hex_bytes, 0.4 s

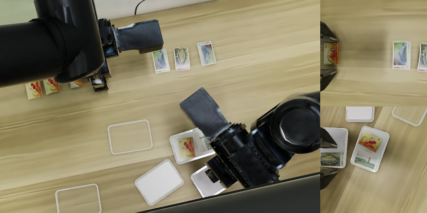R 122 857 45, -1 100 -1, 81 1 59, 38. L -122 878 232, 0 100 0, 21 0 -98, 48. Camera 897, 0 98 18, 100 0 0

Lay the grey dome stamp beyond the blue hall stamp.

7EB7E880C800800800A5A7F57F87538077FF7F88A9
